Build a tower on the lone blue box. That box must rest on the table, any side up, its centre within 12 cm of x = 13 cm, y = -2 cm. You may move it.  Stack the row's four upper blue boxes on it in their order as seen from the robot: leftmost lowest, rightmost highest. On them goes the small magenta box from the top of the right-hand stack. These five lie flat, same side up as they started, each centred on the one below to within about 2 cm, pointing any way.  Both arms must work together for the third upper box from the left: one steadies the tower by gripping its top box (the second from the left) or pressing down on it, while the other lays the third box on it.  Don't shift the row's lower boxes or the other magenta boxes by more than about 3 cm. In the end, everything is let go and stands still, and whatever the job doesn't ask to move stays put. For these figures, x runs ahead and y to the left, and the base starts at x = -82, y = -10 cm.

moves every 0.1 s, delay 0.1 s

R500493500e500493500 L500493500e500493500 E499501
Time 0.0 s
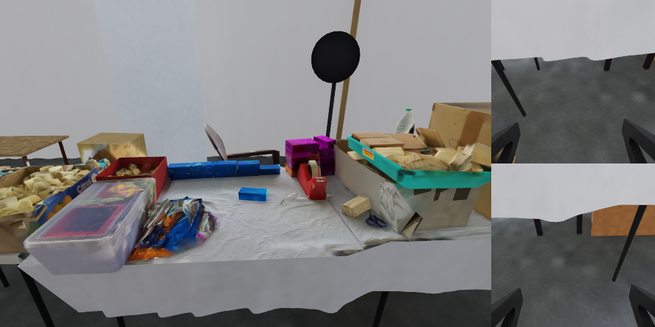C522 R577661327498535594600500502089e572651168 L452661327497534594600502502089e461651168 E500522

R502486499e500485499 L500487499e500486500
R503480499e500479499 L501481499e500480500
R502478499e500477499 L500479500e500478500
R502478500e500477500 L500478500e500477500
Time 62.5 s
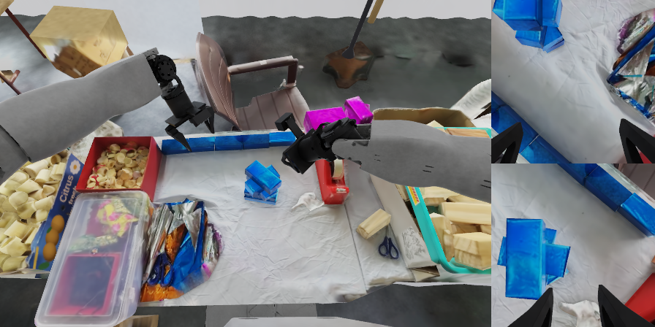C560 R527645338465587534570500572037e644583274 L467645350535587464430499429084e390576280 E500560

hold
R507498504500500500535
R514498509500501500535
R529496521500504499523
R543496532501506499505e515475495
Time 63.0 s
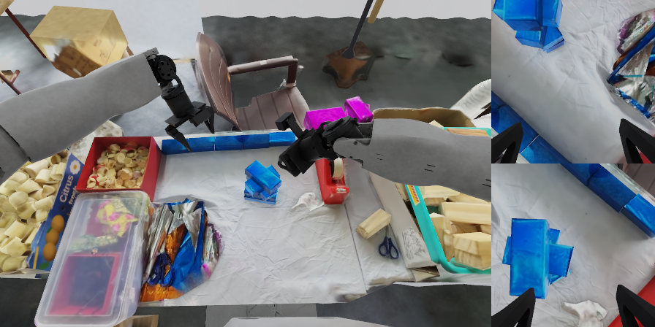C560 R529645339463587533570502572071e646581273 L467645350535587464430499429084e390576280 E500560

R554495540501509499500e518472492
R559491545502510499500
R561489548502511499500
R560493543501511499500
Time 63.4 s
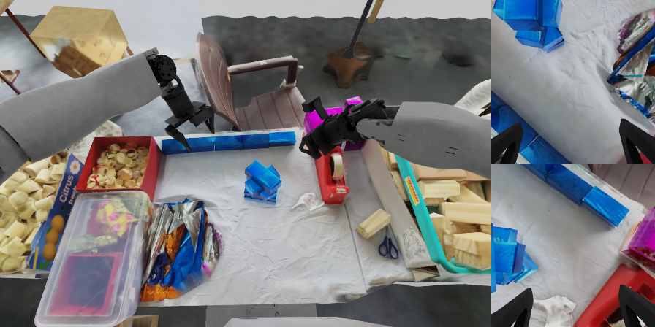C560 R549643354468587537577502563071e651574271 L467645350535587465430499429084e390576280 E500560

R558495541501511499500
R558496540501511499500
R559495540501511498500
R559493541501511499500
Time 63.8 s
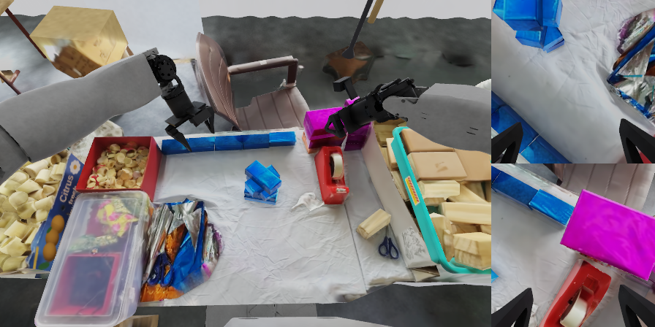C560 R570643369474587541586501552071e654571268 L467644350535587465430499429084e390576280 E500560

R555494540501510499500
R552498538500509499500
R543505534500507499500
R536512533500506499500
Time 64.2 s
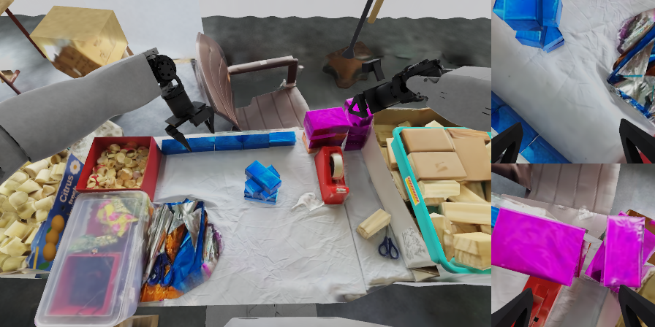C560 R591642384480587545592501540071e654570269 L467644350535587465430499429084e390576280 E500560

R522520529500503499500e487502517
R513526526e484505519
R507521521
R504513518
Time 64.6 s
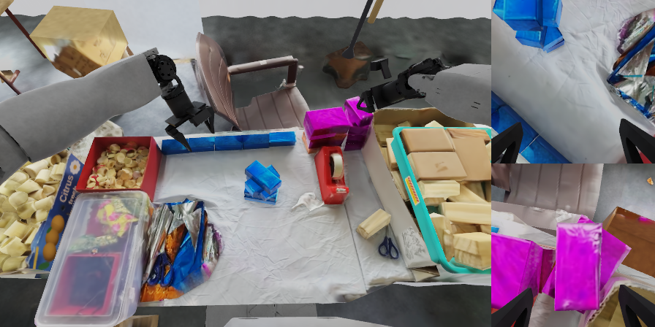C560 R598651394481588545593501538071e650571274 L467645350535587465430499429084e390576280 E500560

R502508508
R501503502
hold
hold
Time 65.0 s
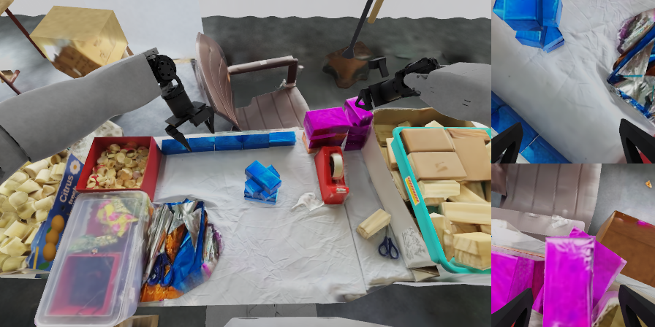C560 R598652396481587545593501538071e648572276 L467645350535587465430499429084e390576280 E500560

R499502501501502499500
R497504501501503499500
R494506500500503500500
R492506500500502501500
R494506502
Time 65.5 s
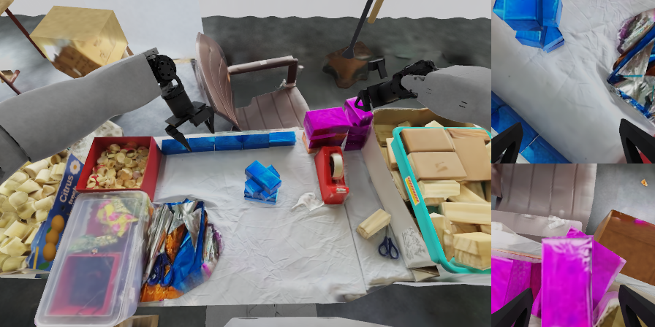C560 R597654397484587547594500534071e647573276 L467645350535587465430499429084e390576280 E500560

R496506503
R497506503
R498506503
R499504502
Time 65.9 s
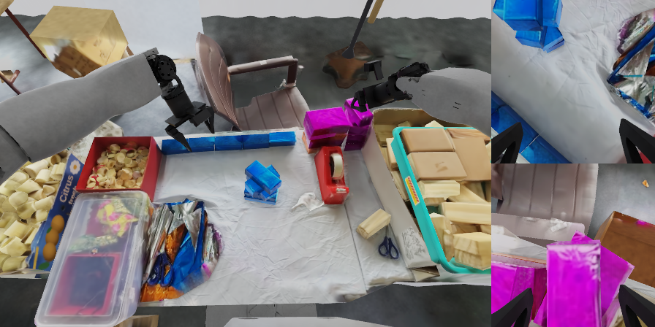C560 R596655398483587547594500534071e646574277 L467645350535587465430499429084e390576280 E500560

R500503500
hold
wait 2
R500504502
R499507503
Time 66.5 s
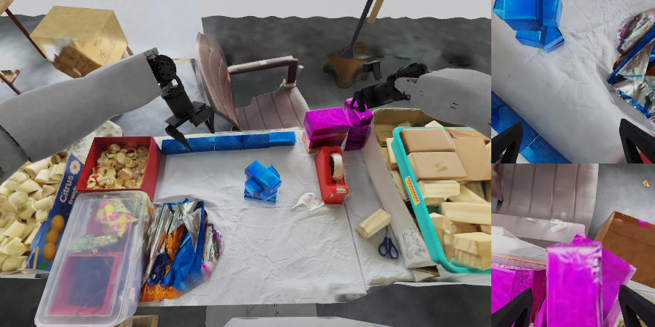C560 R596656398483587547594500534071e645575278 L467645350535587465430499429084e390576280 E500560

R497509504
R496509504
R496509504
R497509505
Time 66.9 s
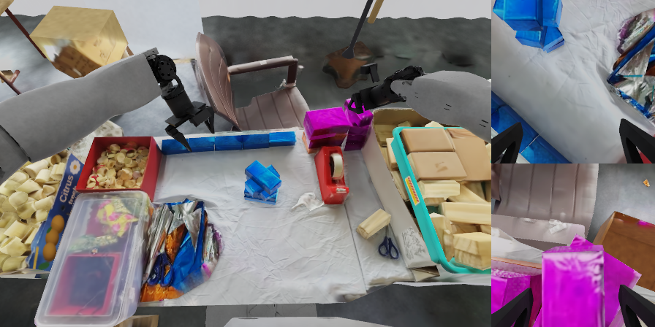C560 R596660400483587547594500534071e643577279 L467645350535587465430499429084e390576280 E500560

R497509504
R497508504
R497505502
R498501501
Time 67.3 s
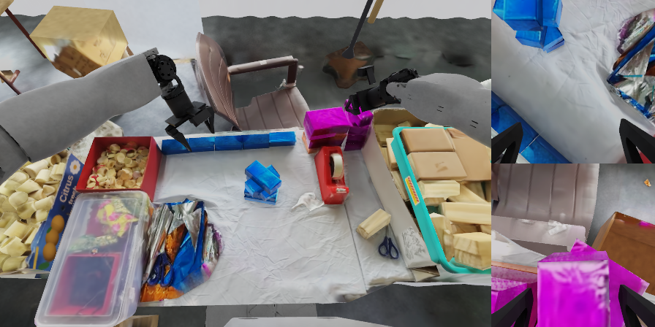C560 R595663401483587547594500534071e641578281 L467645350535587465430499429084e390576280 E500560

R500499500499500500466
R500499500499500500466
R500498501500500500479
R499499500500500500486
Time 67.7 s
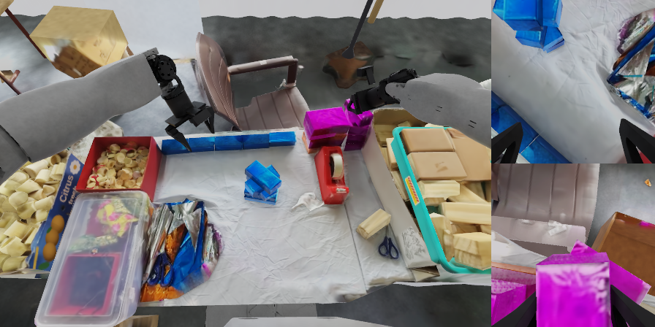C560 R595663402483587547594500534053e641578281 L467645350535587465430499429084e390576280 E500560

R499499500500500500486
R499499500500500500486
hold
R499499500
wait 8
R500493500
R500488500
R500479500
R499471501
R502453504
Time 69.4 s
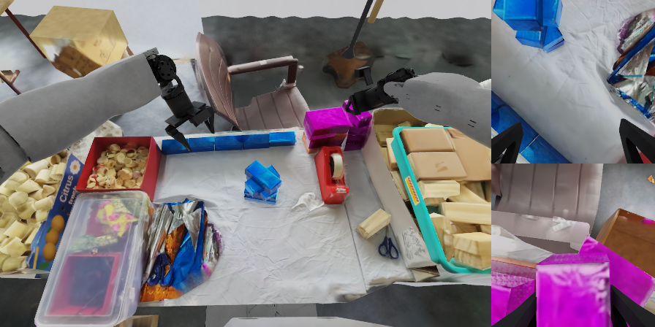C560 R592661399483588544594501535053e642576281 L467645350535587465430499429084e390576280 E500560

R505441506502500500490
R499444500502498500490
R493452494502497500490
R480473480501496501490
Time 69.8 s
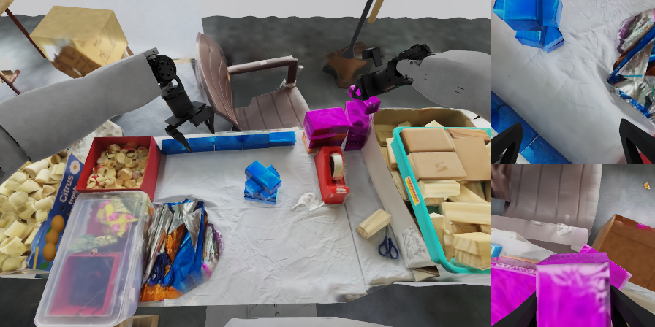C560 R591642399482587545593500537053e646571279 L467645350535587465430499429084e390576280 E500560

R471487471500495501490
R461498461500493501490
R455502456500491501490
R452504452500490501490
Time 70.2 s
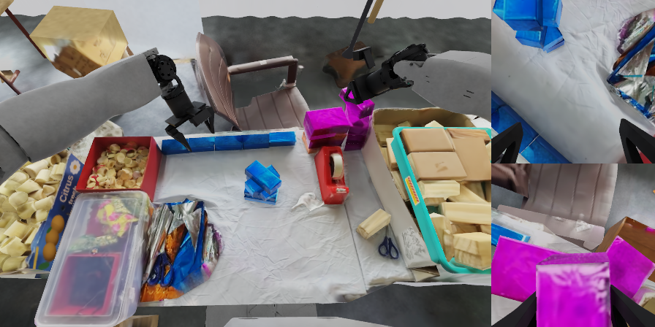C560 R576640385478587543589500546053e649570275 L467645350535587465430499429084e390576280 E500560

R453503453500490500490
R453502453500490501490
R452501454501490501490
R452502454501490501490
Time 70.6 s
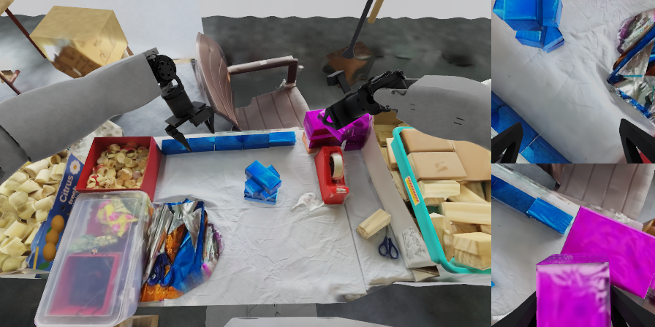C560 R557643366472587539581500558053e650572273 L467645350535587465430499429084e390576280 E500560

R451503453500490501490
R451503454500491501490
R449502454500491501490
R453501459500492501490
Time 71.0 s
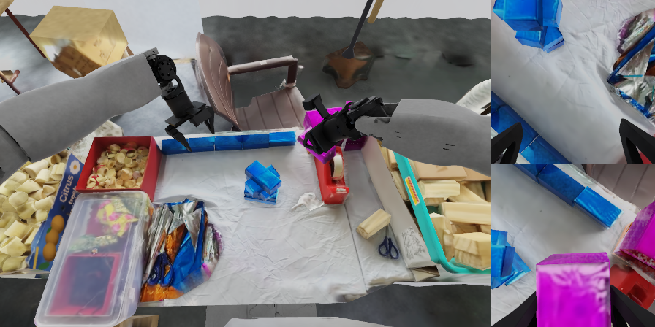C560 R540645348468588536574500568053e649575273 L467645350535587465430499429084e390576280 E500560

R460501465500494501490
R473499478501497501490
R482498485
R492498493
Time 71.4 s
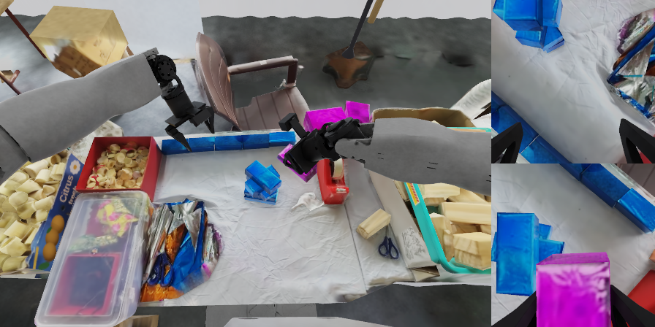C560 R529647337465587534570500572053e645579276 L467645350535587465430499429084e390576280 E500560

R497497498
R499497501
R499496502
R499496502
R500496502
R500496502
R500497501
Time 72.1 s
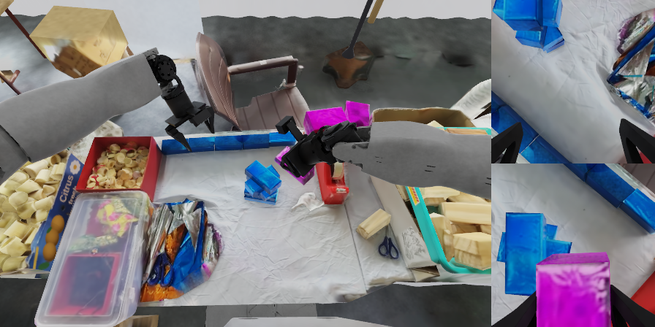C560 R528647337465587534570500572053e644579276 L467645350535587465430499429084e390576280 E500560

R500498501
R500498500
R500498500
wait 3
R493499499
R485500498
R472502497
R462505495
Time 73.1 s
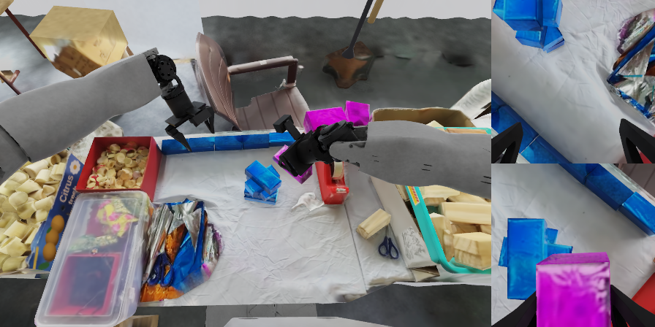C560 R524646337466587535570499571053e641581279 L467645350535587465430499429084e390576280 E500560

R463507495
R467508494
R476510496
R480512497
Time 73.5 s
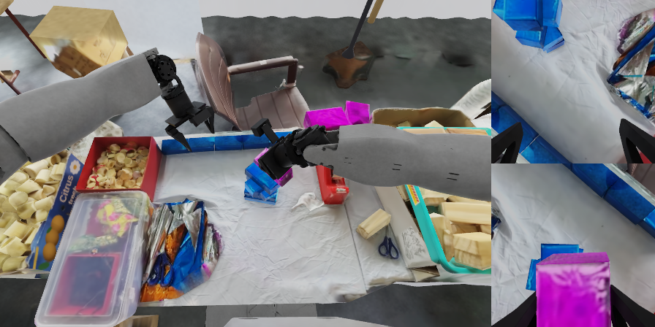C560 R511648335464587535570500572053e633585284 L467645350535587465430499429084e390576280 E500560

R487514498
R490515498e490504505
R495516498e494503502
R499514501
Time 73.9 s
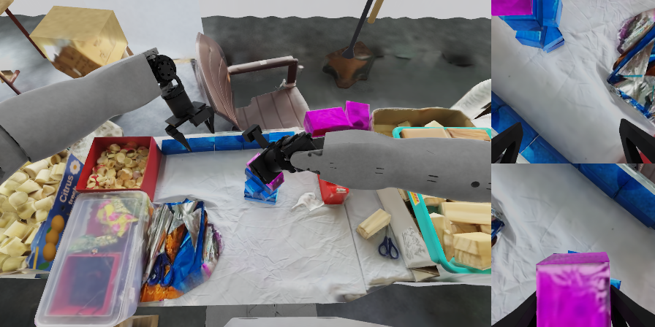C560 R508654334465587534570500572053e629588286 L467645350535587465430499429084e390576280 E500560

R499506501
R500503500
R500502499499499499524
R500502499499499499524
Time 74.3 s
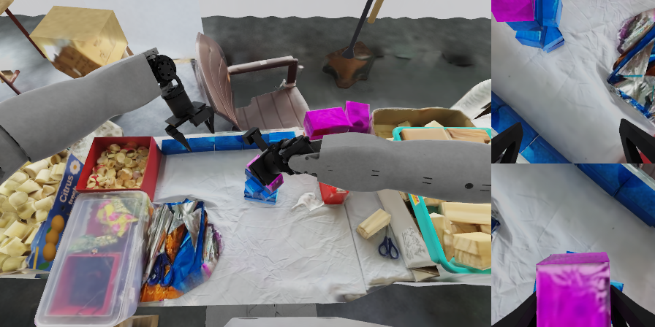C560 R507655335465587535570500571056e629588286 L467645350535587465430499429084e390576280 E500560

R499502499500499500519
R500502499
R501502499
R501502499
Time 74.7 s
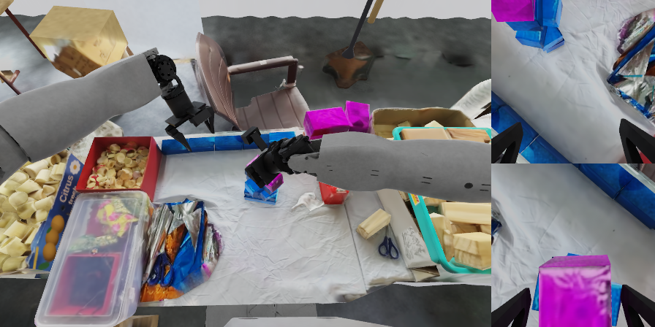C560 R507655335464587535569500572074e629588286 L467645350535587465430499429084e390576280 E500560

hold
R503493497
R505485495
R508477492
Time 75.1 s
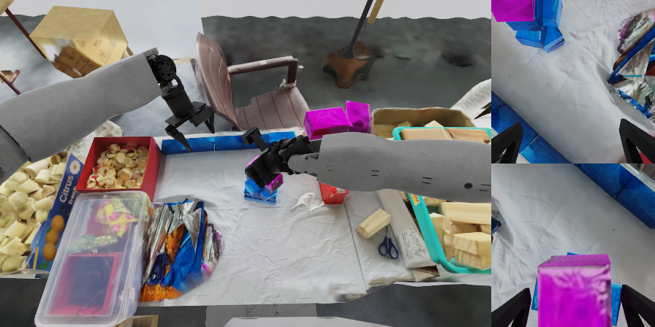C560 R506654333464587534569501573074e630587286 L467645350535587465430499429084e390576280 E500560

R514473493
R520473494500501500511
R522476492500501500511
R526479492500501499507
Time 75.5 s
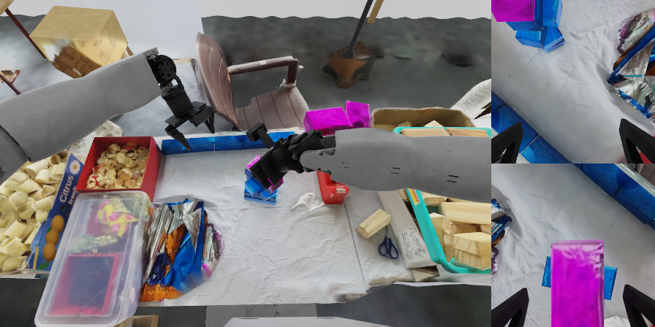C560 R512645330464587534569501572084e636583283 L467645350535587465430499429084e390576280 E500560

R529480492
R533482493
R536483494
R539486494
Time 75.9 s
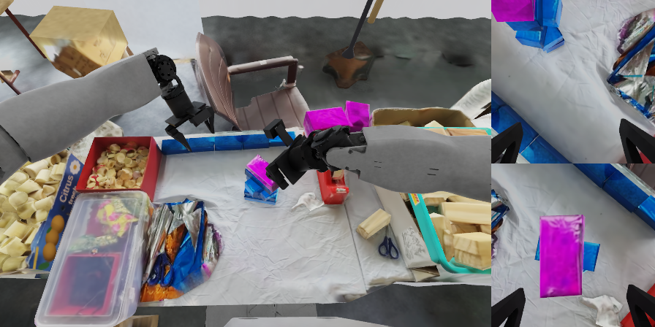C560 R523638327464587533569501572084e645578276 L467645350535587465430499429084e390576280 E500560

R540487495
R533490496
R525493497
R513496499
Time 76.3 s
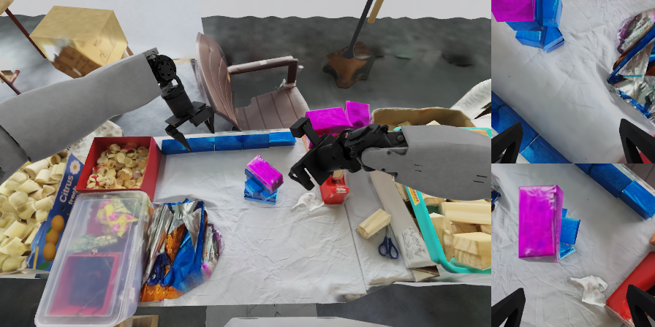C560 R536635326465587534570500571084e653573268 L467645350535587464430499429084e390576280 E500560

R504496499
R500497499
R500497499
R500498499
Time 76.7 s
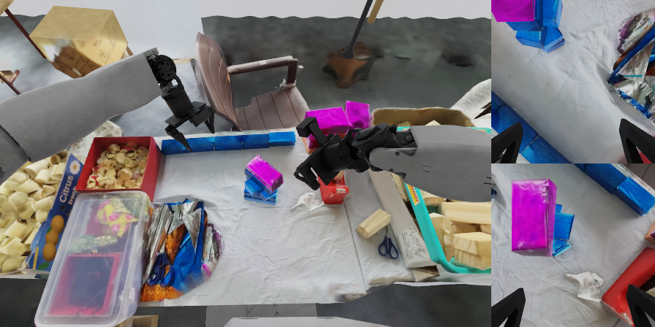C560 R537635326465587534570500571084e655572266 L467645350535587465430499429084e390576280 E500560

R500498499
R500498500
R500498500
hold
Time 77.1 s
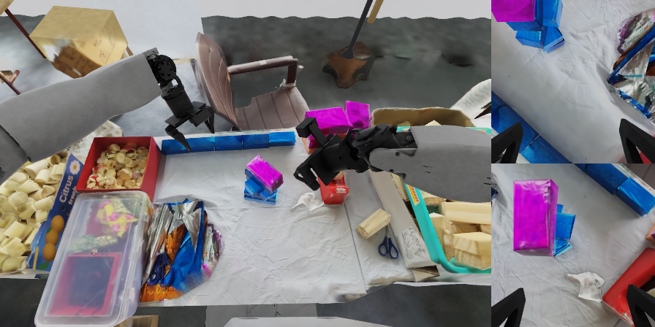C560 R537635325465587534570500571084e655572266 L467645350535587465430499429084e390576280 E500560

hold
hold
hold
hold
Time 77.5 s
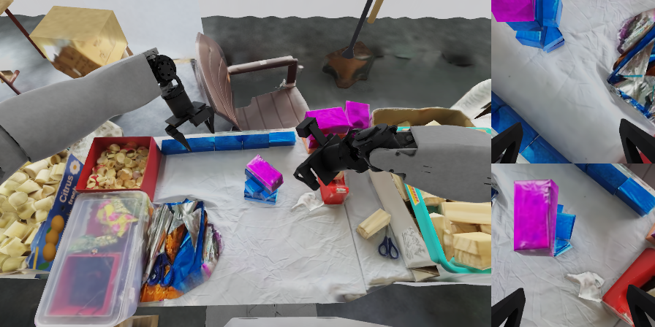C560 R537635325465587534570500572084e655572266 L467645350535587465430499429084e390576280 E500560

hold
hold
hold
hold
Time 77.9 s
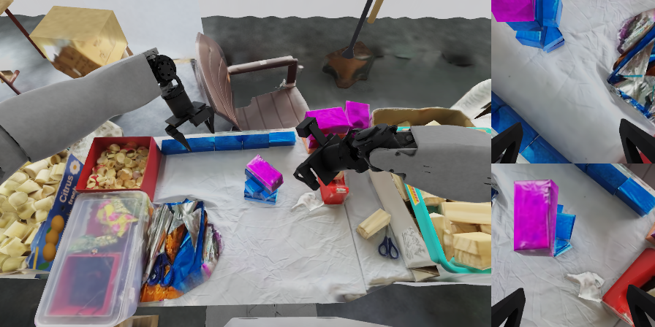C560 R537635325465587534570500572084e655572266 L467645350535587465430499429084e390576280 E500560

done
